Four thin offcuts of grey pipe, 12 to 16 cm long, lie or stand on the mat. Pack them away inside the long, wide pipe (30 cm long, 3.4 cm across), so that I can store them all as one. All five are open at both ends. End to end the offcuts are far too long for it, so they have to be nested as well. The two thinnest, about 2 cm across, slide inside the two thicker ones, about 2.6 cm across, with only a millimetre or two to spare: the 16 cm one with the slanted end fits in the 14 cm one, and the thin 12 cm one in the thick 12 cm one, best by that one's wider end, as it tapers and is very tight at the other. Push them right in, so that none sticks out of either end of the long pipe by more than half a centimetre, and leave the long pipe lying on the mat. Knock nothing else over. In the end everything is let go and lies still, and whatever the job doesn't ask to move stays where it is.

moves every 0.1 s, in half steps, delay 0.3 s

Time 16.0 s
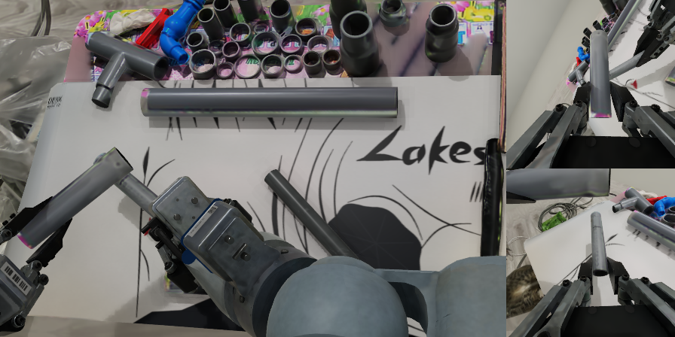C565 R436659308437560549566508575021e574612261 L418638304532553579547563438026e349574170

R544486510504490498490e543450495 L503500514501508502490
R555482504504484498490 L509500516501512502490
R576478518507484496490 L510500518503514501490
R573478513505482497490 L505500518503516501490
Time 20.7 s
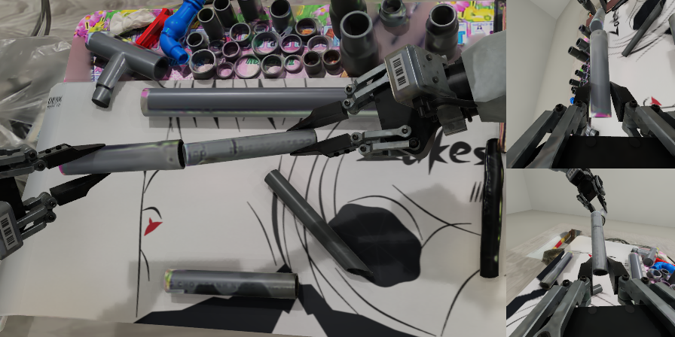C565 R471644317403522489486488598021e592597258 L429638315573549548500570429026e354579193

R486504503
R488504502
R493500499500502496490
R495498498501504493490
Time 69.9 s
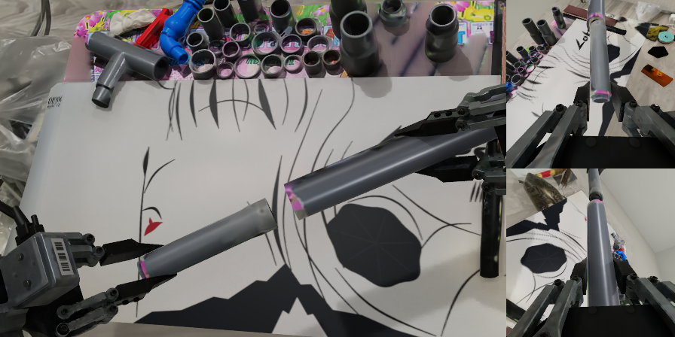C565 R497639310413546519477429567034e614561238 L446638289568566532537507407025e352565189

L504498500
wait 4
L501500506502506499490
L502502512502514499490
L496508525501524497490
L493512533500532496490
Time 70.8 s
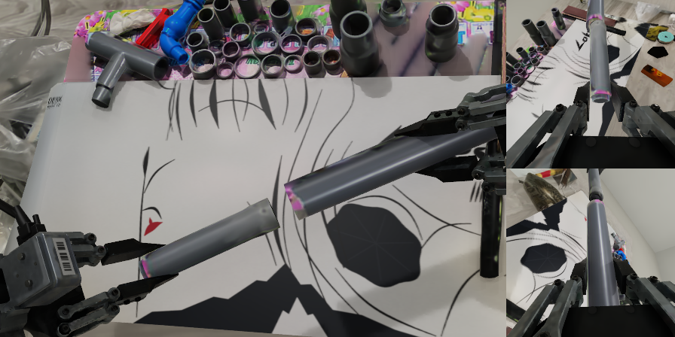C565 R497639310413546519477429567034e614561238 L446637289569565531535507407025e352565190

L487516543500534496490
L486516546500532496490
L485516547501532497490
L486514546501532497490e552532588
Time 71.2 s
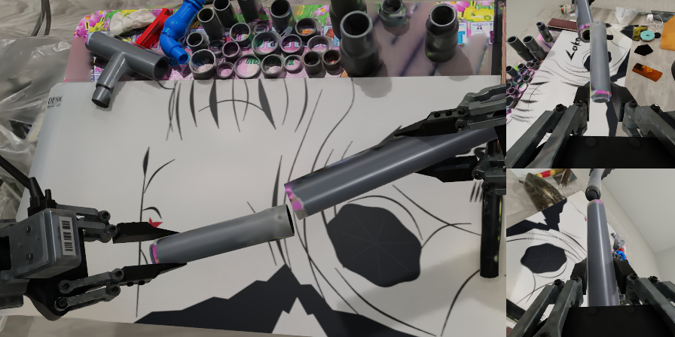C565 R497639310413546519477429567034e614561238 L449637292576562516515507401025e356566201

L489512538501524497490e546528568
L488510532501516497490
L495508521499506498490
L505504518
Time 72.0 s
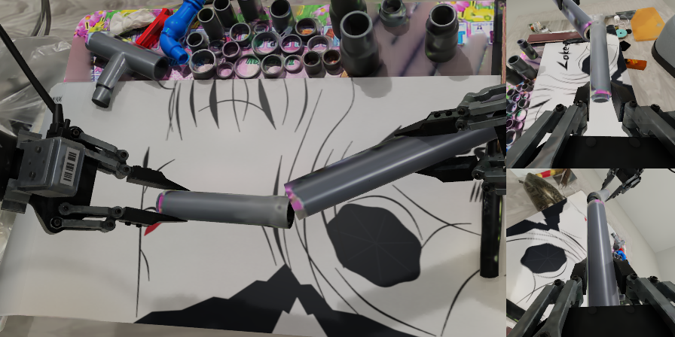C565 R497639310413546519477429567034e614561238 L449640302580559492484508402025e369571223

L502500487499480503490e470476462
L501500477500470504490
L504498466497468504490
L507498467497470504490
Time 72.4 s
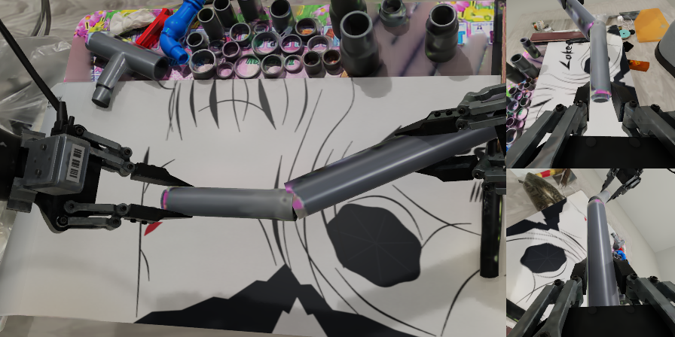C565 R497639310413546519477429567034e614561238 L450640303580559496490508401025e368570222

L510498467499472503490
L510498469499474503490
L510498476498480501490
L510498481498484501490
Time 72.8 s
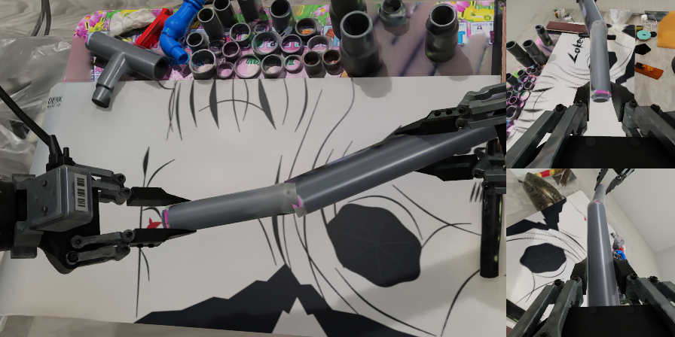C565 R497639310413546519477429567034e614561238 L450640299577562515513507401025e359567209

L509500484499484503490
L509500484499484503490e487512468
L507500487500490500490e492512477
L507500492500494500490
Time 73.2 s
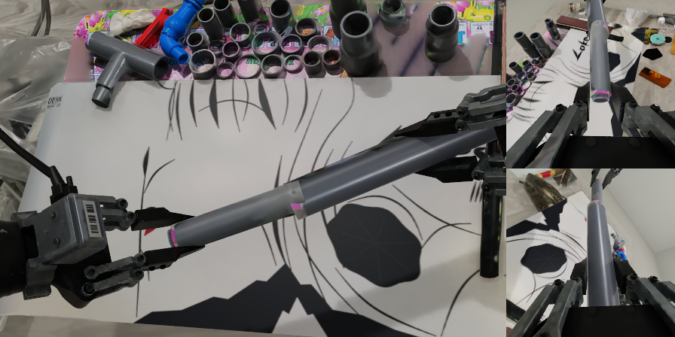C565 R496639310413546519477429567034e614561238 L452639295573563526528507404025e355566200

L507502496
L507502496
hold
hold
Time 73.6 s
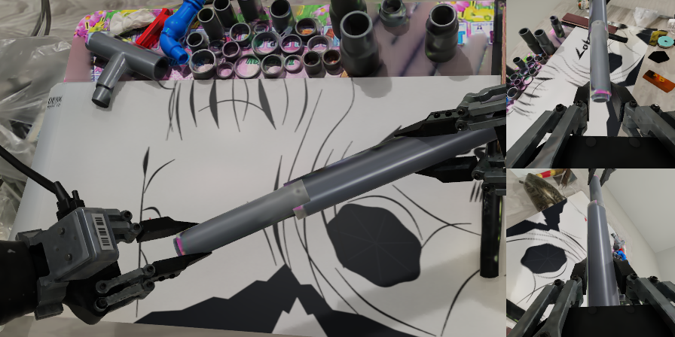C565 R496639310413546519477429567034e614561238 L453639294571563531534507406025e354567196

hold
L513500502
L524500507
L536500512
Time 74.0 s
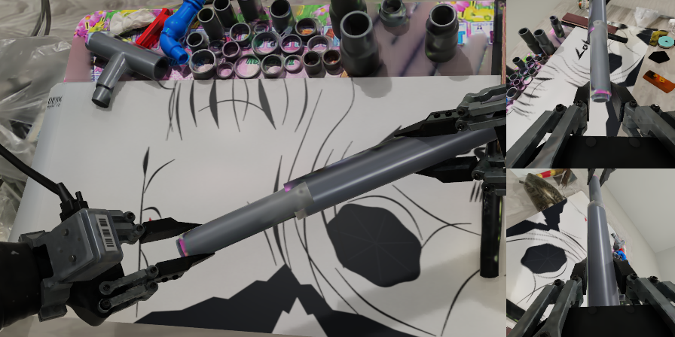C565 R496639310413546519477429567034e614561238 L454639294571564531535507406025e354567197

L543502515
L546502518
L545504519
L535504515e513518527
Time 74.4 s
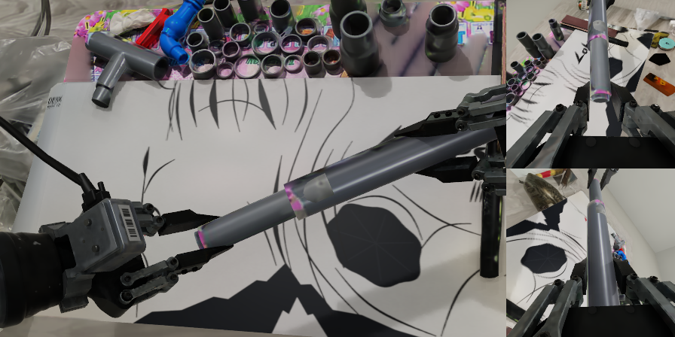C565 R497639310413546519477429567034e614561238 L459639296571564531535507406025e356568201

L527504512e511518519
L514502508500498500514
L502502504500498500513
L474504494494498515511
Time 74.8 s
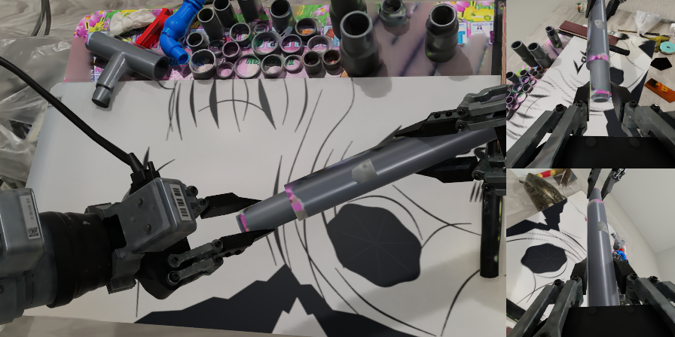C565 R497639310413546519477429567034e614561238 L468639299571564531534507406025e359569207

L456506486489496529500
L449498487489496534500
L452498483489498534500
L467508490493500520470
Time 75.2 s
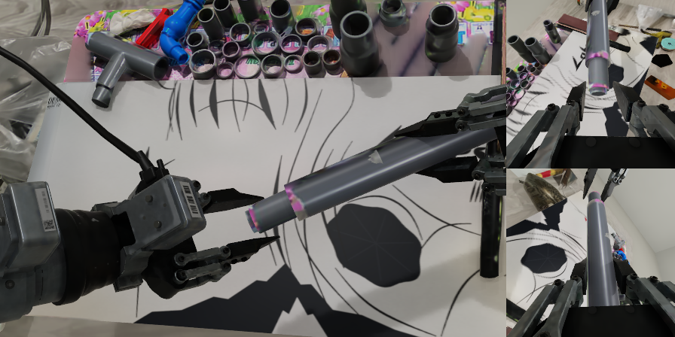C565 R497639310413546519477429567034e614561238 L466640298566569530535506407037e359568209

L488516500499500507470e508468510
L513522507496498509480e526462536
L529512516493498517500
L525500516498500513500
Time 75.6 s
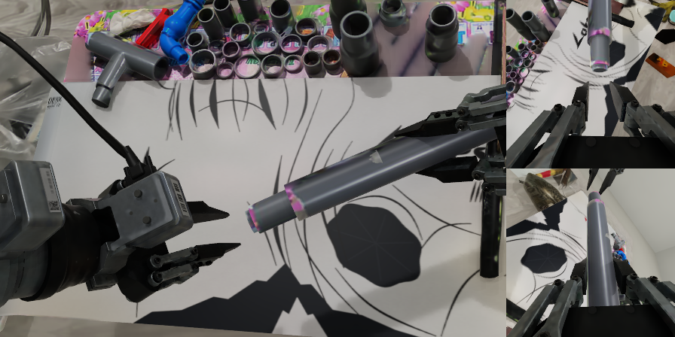C565 R497639310413546519477429567034e614561238 L459640296553581526535507407019e361561211

L518500515499498510500
L518502515497496511500e540452540
L527498515497500511500e548440542
L505498518499500510500
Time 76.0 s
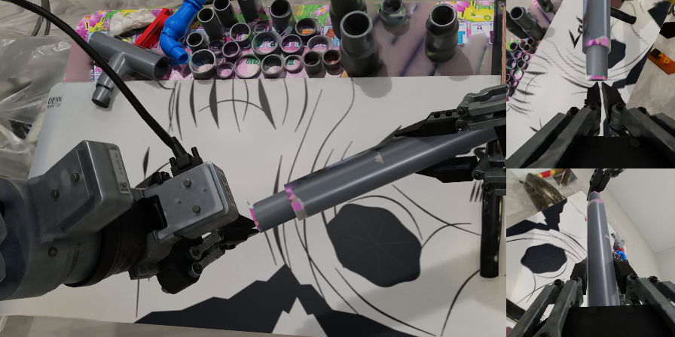C565 R497639310413546519477429567034e614561238 L464642297545586523535507407005e367555219

L504500516
L508500511e522468511
L510500510e525460512
L502502512
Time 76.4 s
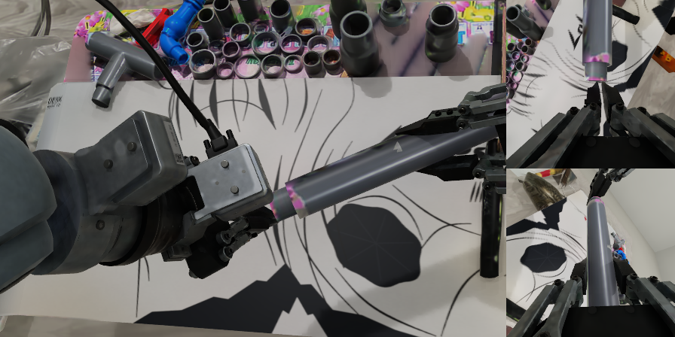C565 R497639310413546519477429567034e614561238 L469642299540589521535507407005e374548226

L504502511
L508502510e525468509
L504502507e522468506
L495500507
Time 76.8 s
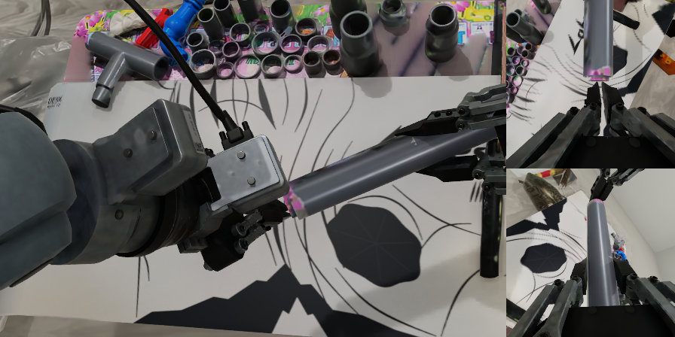C565 R497639310413546519477429567034e614561238 L472642300541589521535507407005e378543228

L497498506
L497498506
L497498506
L497500506
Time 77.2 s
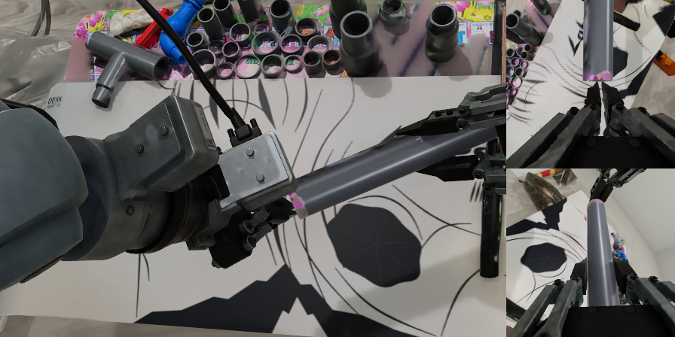C565 R497639310413546519477429567034e614561238 L473643300540589521535506407005e381539229

L497500504
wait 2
L504500503
L509500504
L508500502e516480505
L507498501e513480502
L504496500
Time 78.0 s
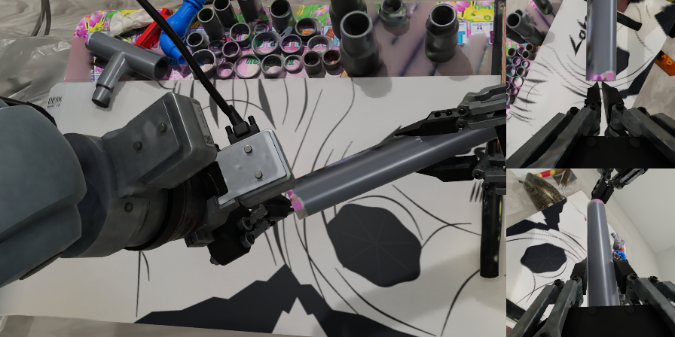C565 R497639310413546519477429567034e614561238 L473643301540589522535507407005e381539229

L504496500
L506496499
L506496499
L504496500
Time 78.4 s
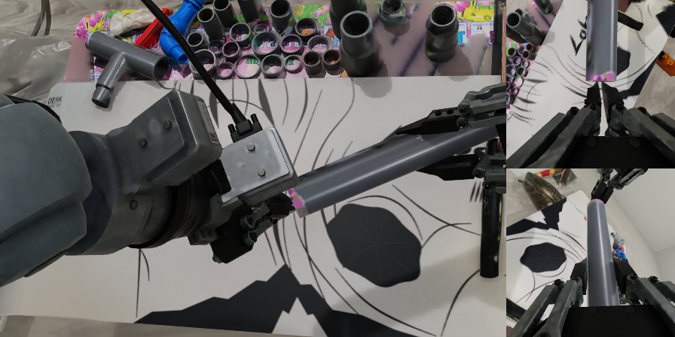C565 R497639310413546519477429567034e614561238 L473643301540589522536507407005e383537229

L504496500
L504498500
L504498500
L504498500
L504498500
L504498500
L486492492
L467488486
R487508498495502498490 L444480481500500500540
R478518501488504495490 L429484475499498503540e478456451
R483514498491502496490 L451492481499498503540e498454467
R471522497485502493490 L457492485497498504540
R453534498474504489490 L457490485496500502540
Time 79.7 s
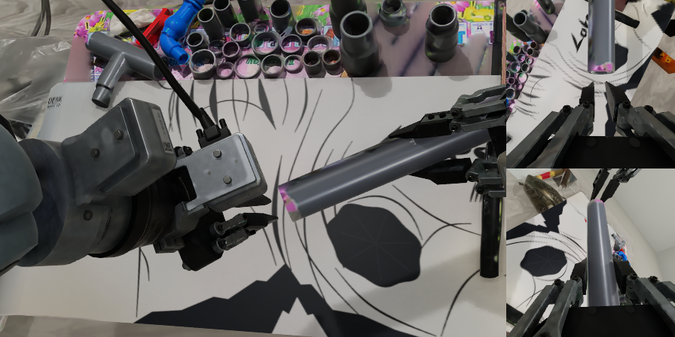C565 R494639309413547518477431569034e613560240 L467639299541588522535507407025e379534224

R457528496480502493490e468502545 L460490490499498503530
R461530499480504493490e467508541 L465492490499498503515e502472478
R452536499472506490490 L466492487498500501505e505468479
R455528497479502491490 L467496490
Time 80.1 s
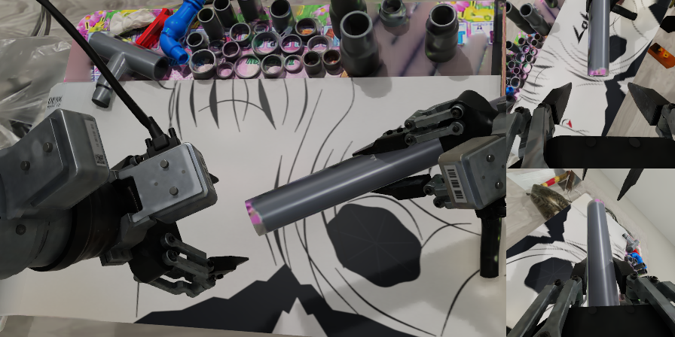C565 R486643307416552512475442578034e607558248 L460635297541588523535507407080e377528218

R460528501479502491490 L470498491
R453536501472506490490 L471496489
R457528501480504493490e458516539 L475496491e502482487
R459530500480504493490e457524535 L477498492e508480489
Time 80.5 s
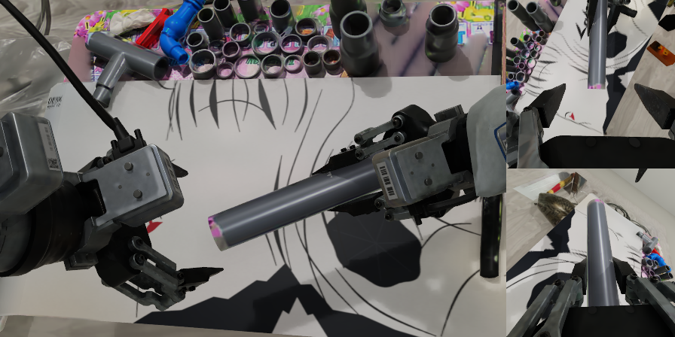C565 R477649305419558504474458587034e599559257 L455632296541588523535508407089e377523214

R450534500472506490490 L476500490
R454528500478502494490 L480502493
R457530505478504494490 L480502493
R454538503472506490490 L479500491
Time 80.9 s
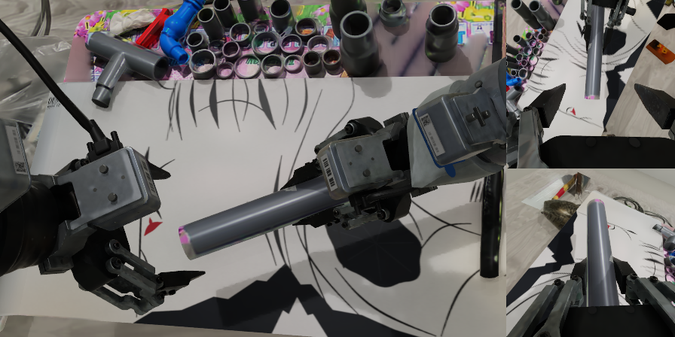C565 R467655303422563495474476593034e589561266 L452630295542588523535508407089e377521212

R462528501480502493490 L483502493
R481534508491502496490e473534513 L485504493e506488494
R491550512491504496490e478544510 L482502492e506486494
R493556504494502497490 L479502491
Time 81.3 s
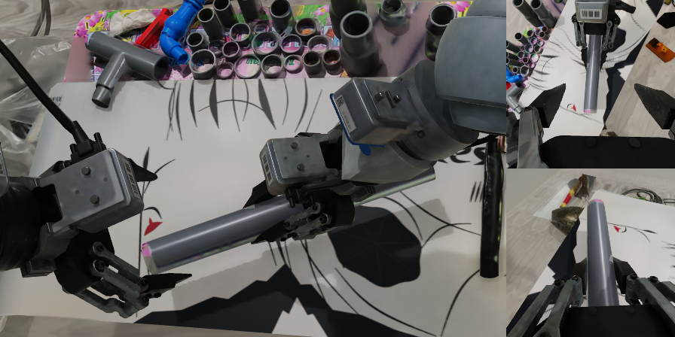C565 R456660301425564484474494596034e577565273 L450629295541588523535508407089e376520210

R499548507 L480502493
R504532511 L480502493
R505524509 L480500493
R505512509500502500516 L483502493
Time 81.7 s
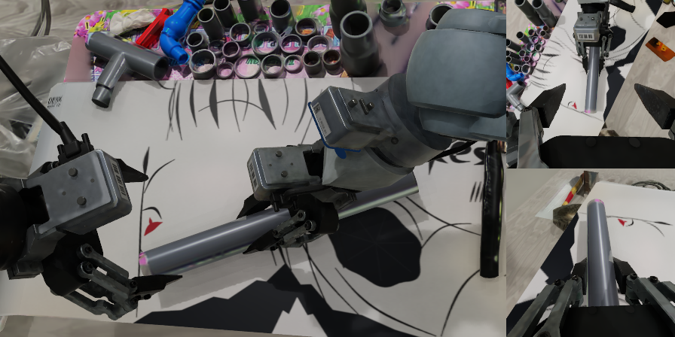C565 R453669301426565481474500597034e572571275 L448628294541588523535508407089e377518208

R505506509500502500516 L485504494
R507492508502502499515 L487506493
R511480508501502497505 L490506494
R516454512 L490506494e507492501
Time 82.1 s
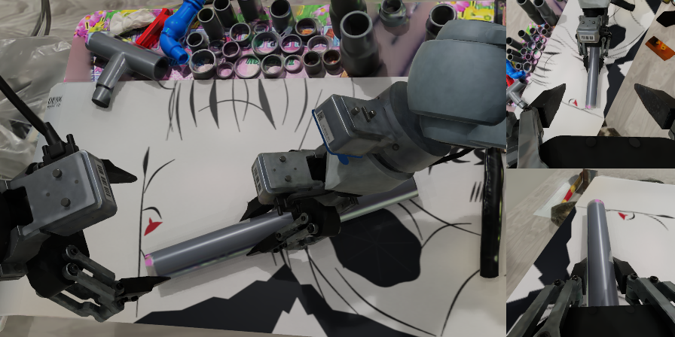C565 R453672302426565481475499597039e571573276 L446627294541588523535508407089e376517207

R519434514e535478485 L493508495e507492501
R512448514e529488486 L491508496
R505452525501502497540 L495506496
R503450535501500493540 L496504497
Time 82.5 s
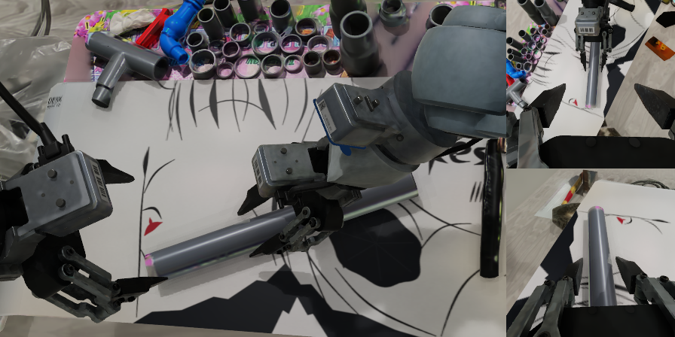C565 R455666302427565481475500597048e573570275 L446626293541588523535508407089e377517207

R500450541504502495531 L498504496
R495458553505502493512 L499502498
R493464558503502489500
R488456570505502488500
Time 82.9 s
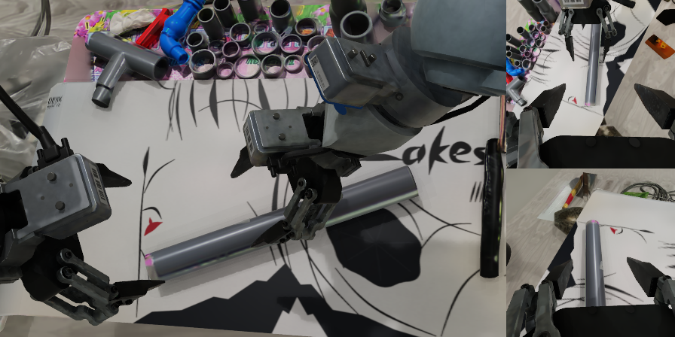C565 R456657305428567481474501597078e576567274 L445627293541589522535507407089e377517207

R493460566503504489500
R494468556504504491500e474494510
R497476545503502494500e481500506
R497480536502502495500
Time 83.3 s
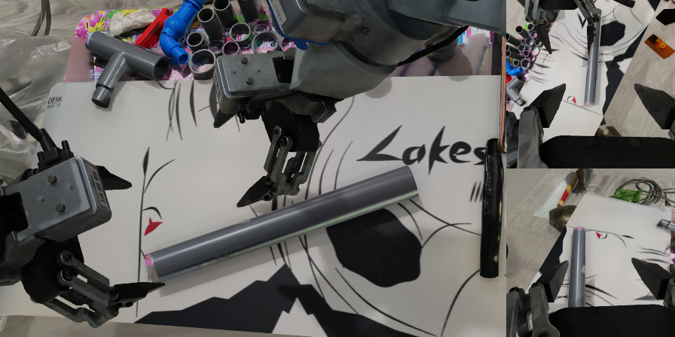C565 R453649314432571482474500597089e570562276 L445627293541589522535507407089e377517207

R501490531502504495500
R501490527
R503492521501502497500
R502492520500502496500
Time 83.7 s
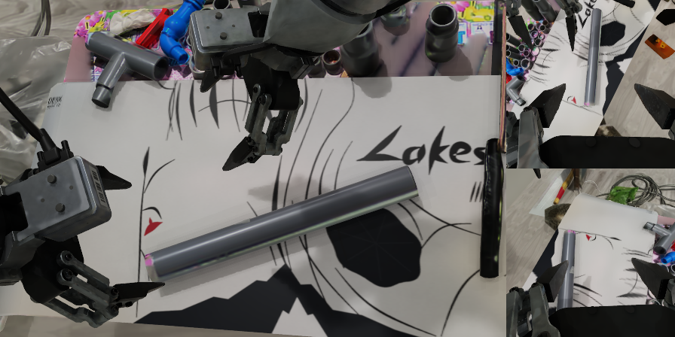C565 R451643322436575483474499597089e564560278 L445627293541589522535507407089e377516207

R503490521
R503490521503502496500
R503492521
R502494517 Le508492502
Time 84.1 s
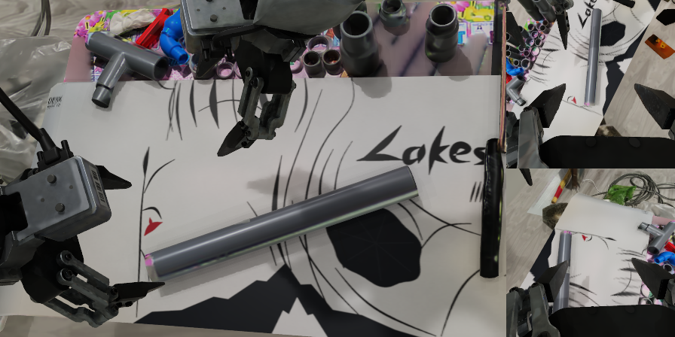C565 R451642324437576484475500597089e562559279 L445627293541589522535507407089e377516207

R507500512 Le508492502
R507500508
R507502508
R507502508
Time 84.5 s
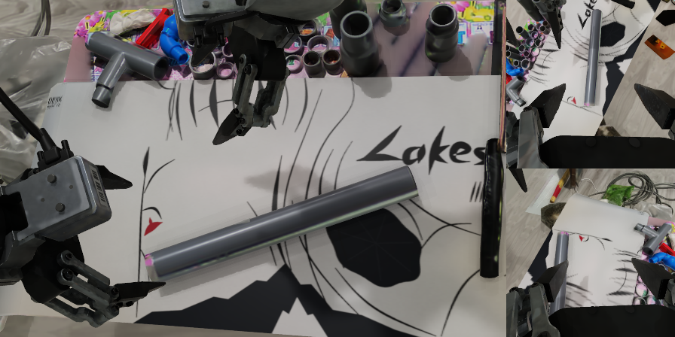C565 R450640326438577485475499597089e560558279 L445627293541589522535507407089e377516207

R507502508
R505500504
R504500503
hold
